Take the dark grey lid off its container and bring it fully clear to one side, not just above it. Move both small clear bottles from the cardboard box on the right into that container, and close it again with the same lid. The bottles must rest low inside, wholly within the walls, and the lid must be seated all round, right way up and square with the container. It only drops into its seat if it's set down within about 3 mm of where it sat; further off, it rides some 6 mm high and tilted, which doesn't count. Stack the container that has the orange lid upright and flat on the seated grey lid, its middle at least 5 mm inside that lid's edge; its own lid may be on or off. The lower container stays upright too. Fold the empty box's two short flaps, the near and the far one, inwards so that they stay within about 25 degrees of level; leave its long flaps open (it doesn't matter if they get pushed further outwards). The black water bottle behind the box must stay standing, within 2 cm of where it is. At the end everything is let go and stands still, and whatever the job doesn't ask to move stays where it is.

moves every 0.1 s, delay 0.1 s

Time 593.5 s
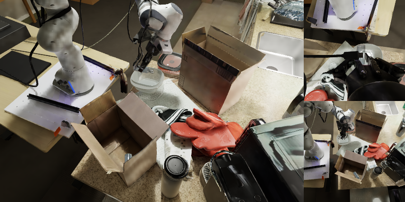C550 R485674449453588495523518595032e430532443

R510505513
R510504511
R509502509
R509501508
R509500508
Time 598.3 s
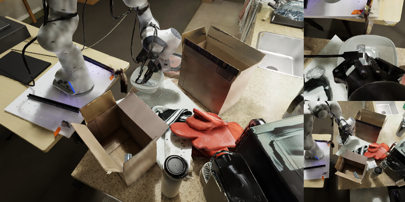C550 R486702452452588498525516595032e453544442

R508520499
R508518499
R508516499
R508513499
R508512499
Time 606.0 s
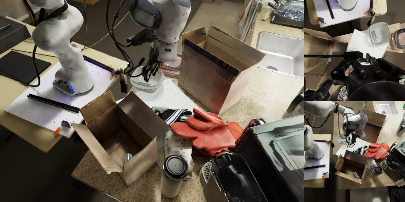C550 R497644401474596510559508581045e414528437

R501496456496505496500
R500497449496506496500
R501499457496504496500
R498501456495504496500
R495503455494505496500
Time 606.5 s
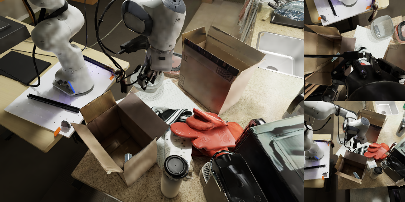C550 R495642387479597511565506576045e413528435

R492504451494505495500
R493503459495504496500
R489504459495504496500
R487505459494504496500
R483506455494505496500
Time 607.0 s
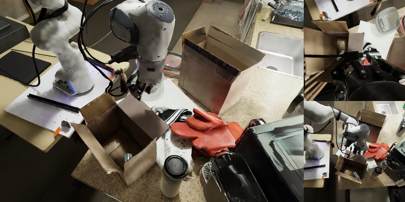C550 R491642373484598511571504571045e413528433

R486506463494504497500
R483507462495504497500
R482508461494504496500
R479509457494505496500
R483508465495504497500
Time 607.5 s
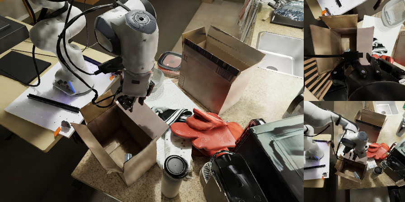C550 R484643360489599509576502565045e412529431

R483514466495504496500
R485519465495505496500
R483525463495506495500
R488521472496505496500
R492529479497503498500
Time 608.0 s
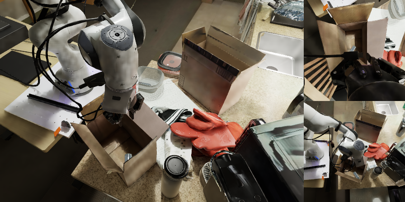C550 R476647348494600507581501559045e413529428

R497537484498501499500
R500540487499500500500
R501547489
R502548491499500501500
R502546493
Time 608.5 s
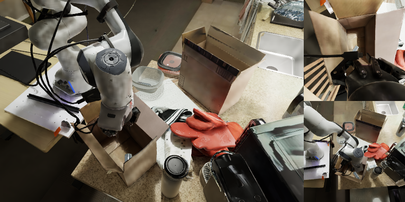C550 R473659344494599508582501558045e419531423

R502534494
R503528495
R504523496498499500500
R504520496
R505519496
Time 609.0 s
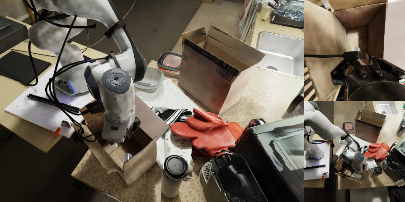C550 R472671343492599509582502557045e426534418

R506517496
R506515496
R506514496
R506513496
R506513496
